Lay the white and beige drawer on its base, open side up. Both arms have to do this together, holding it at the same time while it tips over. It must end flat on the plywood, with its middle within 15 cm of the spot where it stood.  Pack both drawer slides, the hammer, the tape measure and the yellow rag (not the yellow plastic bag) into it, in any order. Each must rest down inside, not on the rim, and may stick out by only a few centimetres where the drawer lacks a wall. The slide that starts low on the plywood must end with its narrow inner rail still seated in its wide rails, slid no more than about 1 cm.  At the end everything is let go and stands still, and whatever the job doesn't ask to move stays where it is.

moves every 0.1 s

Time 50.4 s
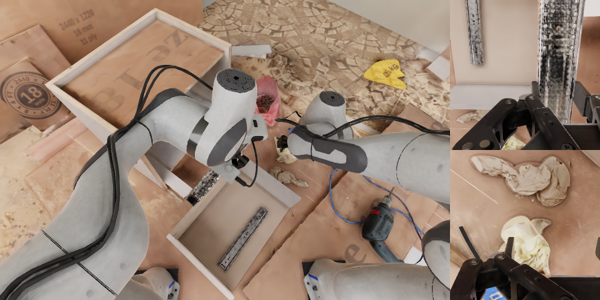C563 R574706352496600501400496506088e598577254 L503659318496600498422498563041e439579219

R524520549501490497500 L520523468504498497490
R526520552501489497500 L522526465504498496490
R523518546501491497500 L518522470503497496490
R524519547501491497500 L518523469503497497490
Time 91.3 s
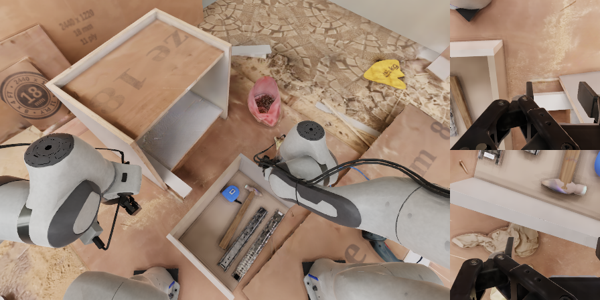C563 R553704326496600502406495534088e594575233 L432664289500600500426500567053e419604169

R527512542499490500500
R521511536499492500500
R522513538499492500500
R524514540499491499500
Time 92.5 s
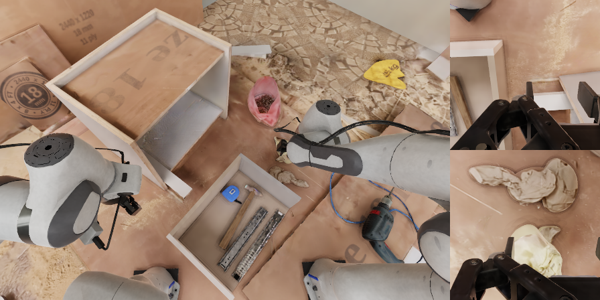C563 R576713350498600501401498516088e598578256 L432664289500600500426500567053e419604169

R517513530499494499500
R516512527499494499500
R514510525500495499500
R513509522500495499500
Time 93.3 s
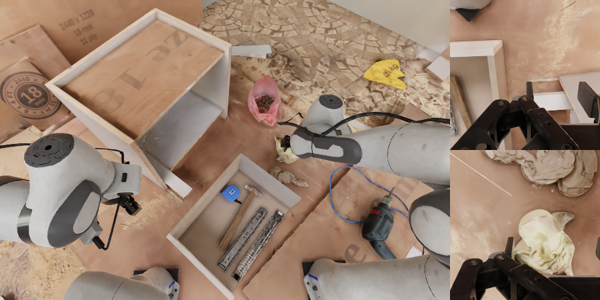C563 R581715357499600501401499511088e600580263 L432664289500600500426500567053e419604169

R510507516500497499500
R508507515
R506506513
R505505512
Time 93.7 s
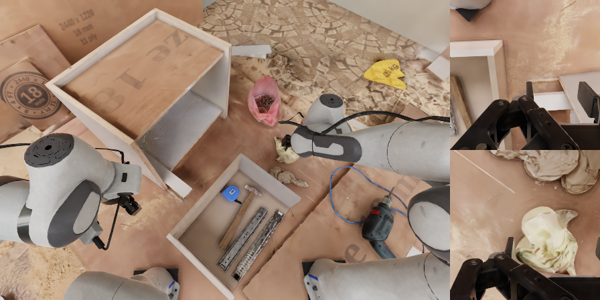C563 R582716358499600501401499510088e600581264 L432664289500600500426500567053e419604169

R505505511
R505505511
R504505510
R503504507
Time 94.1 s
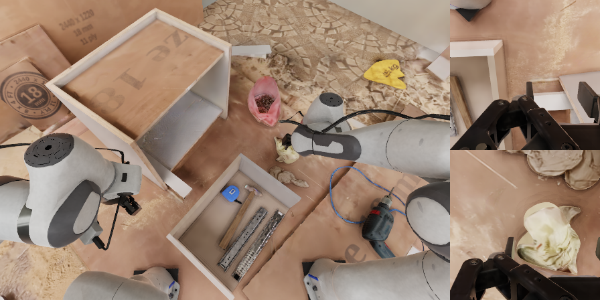C563 R583717360500600501400500509088e600581266 L432664289500600500426500567053e419604169

R501502504
hold
hold
R500498498
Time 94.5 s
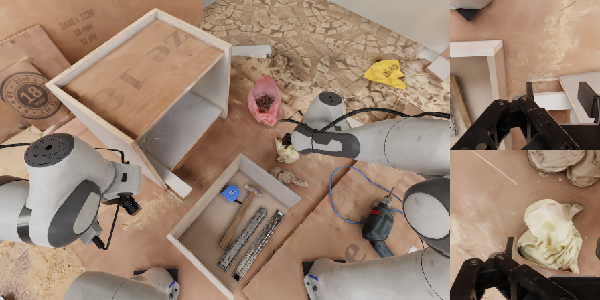C563 R583718361500600501400500508088e601582268 L432664289500600500426500567053e419604169

R500498498
R500498498
R500498498
R500498498
R500498498
R500498498
R500498498
R499513496
R498528495500501500500
R497540494
R497538495
R497538497
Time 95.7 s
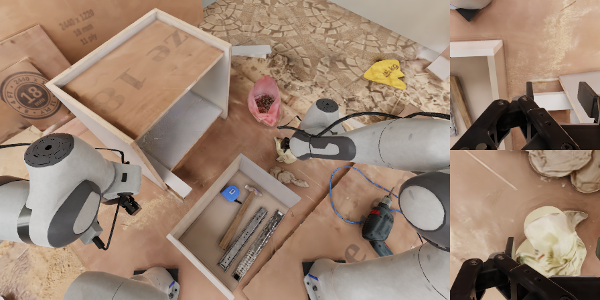C563 R583725360500600501400500507088e601584271 L432664289500600500426500567053e419604169

R498534500
R498531501
R498528501
R498524501
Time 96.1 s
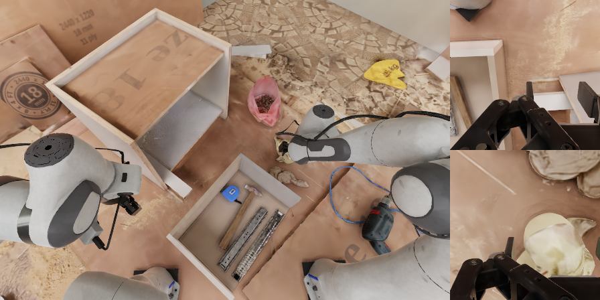C563 R583732359500600501400500507088e601587276 L432664289500600500426500567053e419604169

R498521501
R498518502
R498517502
R498516503
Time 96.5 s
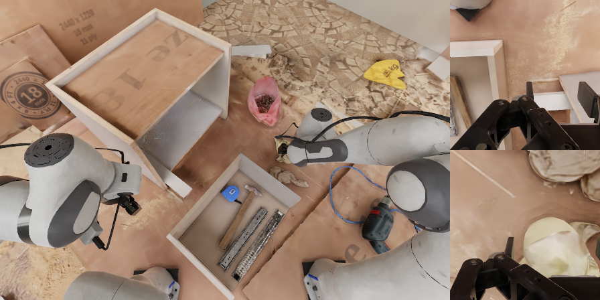C563 R583736359500600501400500507088e601588278 L432664289500600500426500567053e419604169

R498516503
R498515503
R498513503
R499511503
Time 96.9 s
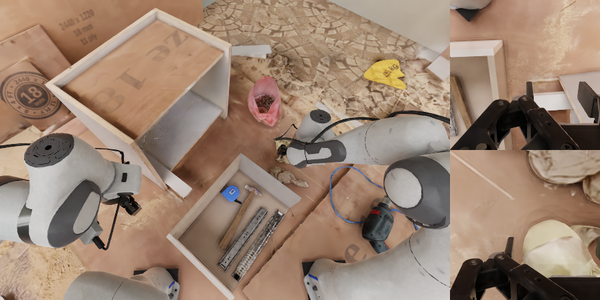C563 R583738359500600501400499507088e601589280 L432664289500600500426500567053e419604169

R499509504
R499508504500503499500
R499507504
R499507504
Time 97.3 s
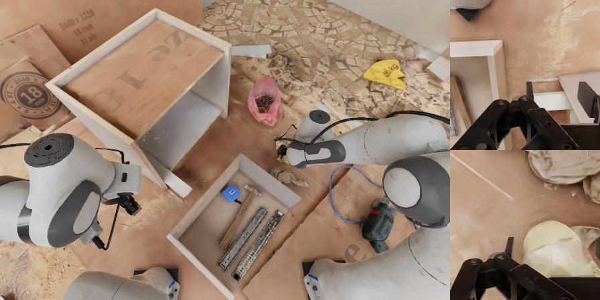C563 R583738359500600501400500508088e601589280 L432664289500600500426500567053e419604169

R499507504
R499506504
R500504503
R501502502
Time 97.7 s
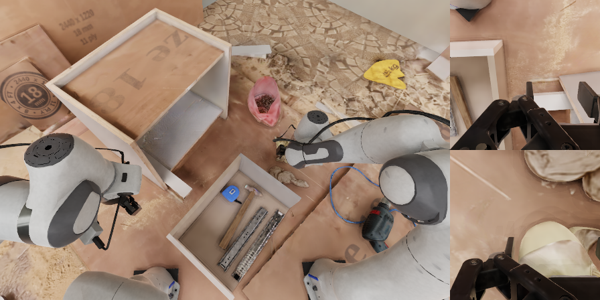C563 R582740359500600501400500509088e600590281 L432664289500600500426500567053e419604169

hold
hold
hold
hold
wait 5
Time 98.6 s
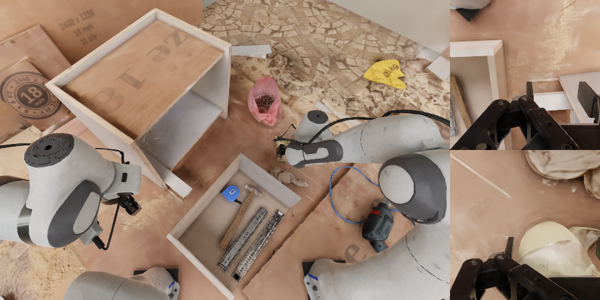C563 R583740360500600501400500510088e600591282 L432664289500600500426500567053e419604169

R500499498499500500460
R500499498499500500460
R500500498499500500460
R501501497499500500460
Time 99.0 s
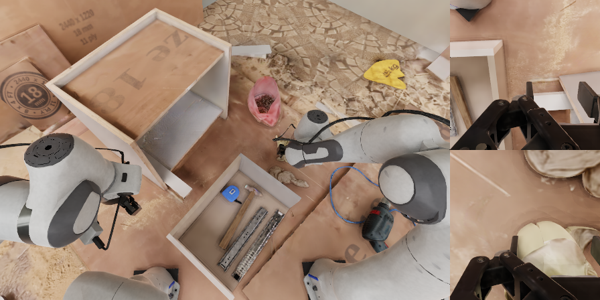C563 R582740360500600501400500509079e600591282 L432664289500600500426500567053e419604169

R501501497499500500460
R501501497499500500460
R501501497
R501501497
R501501497
R501501497
R501478496
R501454496
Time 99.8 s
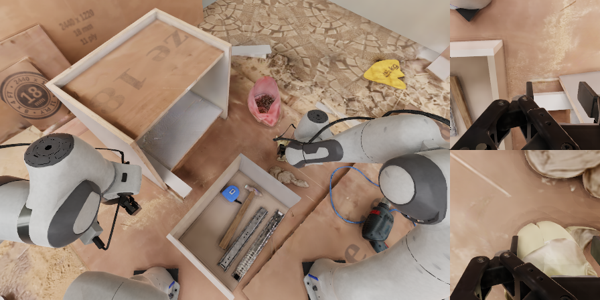C563 R583739360501600500400501510079e600590280 L432664289500600500426500567053e419604169

R495434488
R488419482501498501460
R479415470502497501460
R480435472502497502460
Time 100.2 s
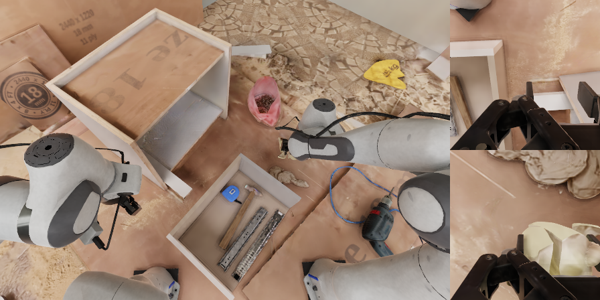C563 R581721357502600498401502510069e600583268 L432664289500600500426500567053e419604169

R479438466503496502460
R478438463502496502460
R475433459502496502490
R470427455503495502490
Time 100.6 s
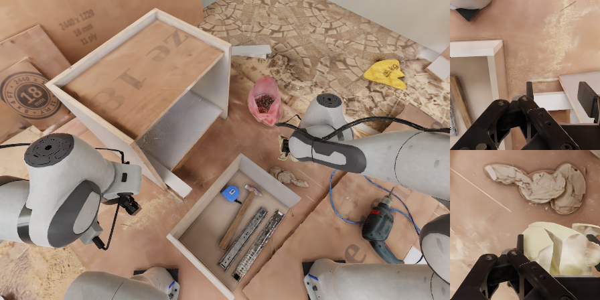C563 R577707347502600497400502508069e598577252 L432664289500600500426500567053e419604169

R475442466504496502490
R474443463504495502490
R470447459504493502490
R463446453503492502490
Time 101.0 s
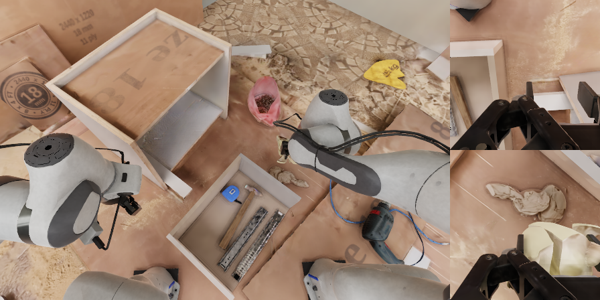C563 R571692337502600497400502504068e597575235 L432664289500600500426500567053e419604169

R458453452503490502490
R457460454504489503490
R459469457504489503490
R470478469503491503490
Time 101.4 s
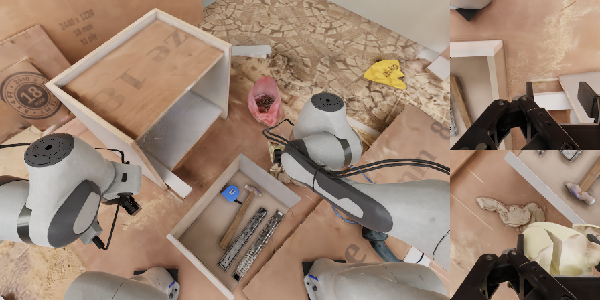C563 R560682325503600498400503496068e597575221 L432664289500600500426500567053e419604169

R470484470503490503490
R467487470502489503490
R460489466502488504490
R466489472502490504490
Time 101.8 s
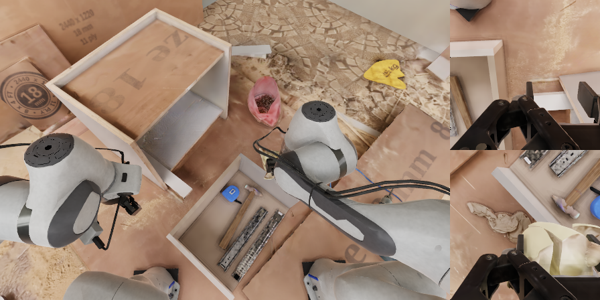C563 R552681318503600498401503487068e598576216 L432664289500600500426500567053e419604169

R465491471503489504490
R464494470503488503490
R459496466502486503490
R465496473502489503490
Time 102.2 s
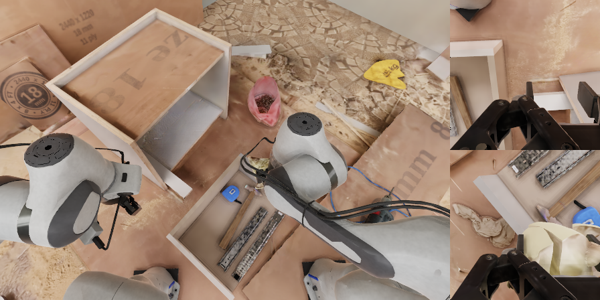C563 R544681310504600498403503477068e599577213 L432664289500600500426500567053e419604169

R464498473502488504490
R463500473502488504490
R458502470502486504490
R464501476503489504490
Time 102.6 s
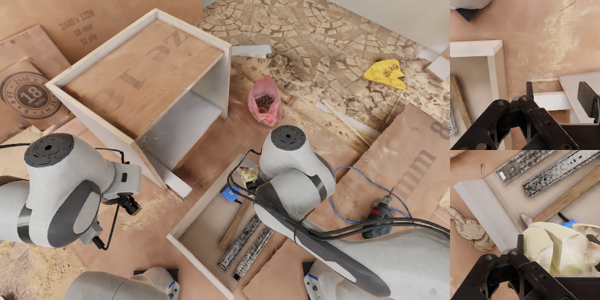C563 R535683302504600498406503467068e599577212 L432664289500600500426500567053e419604169

R462504477503488505490
R460506477502487505490
R455509474502486505490
R461508479501488505490
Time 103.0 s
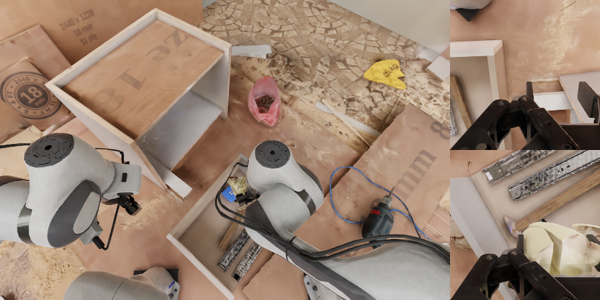C563 R527685295505600499410504457068e599577212 L432664289500600500426500567053e419604169

R459509478501488505490
R457510478501487505490
R452511475501486505490
R458507479500488505490
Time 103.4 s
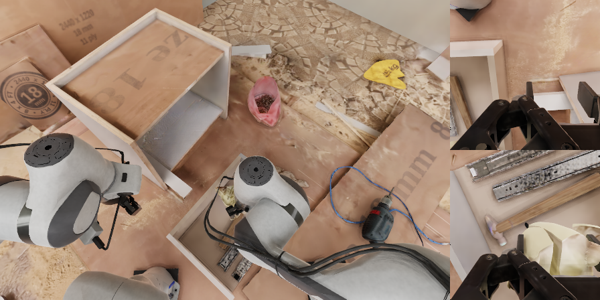C563 R520690289505600500415504448068e598576214 L432664289500600500426500567053e419604169

R456507478500488505490
R453506478500487506490
R448508474500486505490
R455505479500488505490
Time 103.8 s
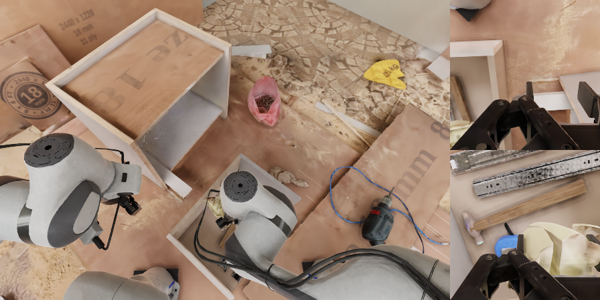C563 R511694282504600500421503439068e596576218 L432664289500600500426500567053e419604169

R455507479500488504490
R454510480500488504490
R451514477501486504490
R458510481500489504490
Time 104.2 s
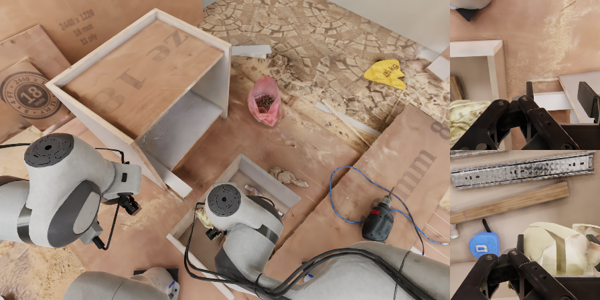C563 R502698276503600500428502430068e592575224 L432664289500600500426500567053e419604169

R461518482500491504490
R464525485500493504490
R463533485501493504490
R468525487500495504490
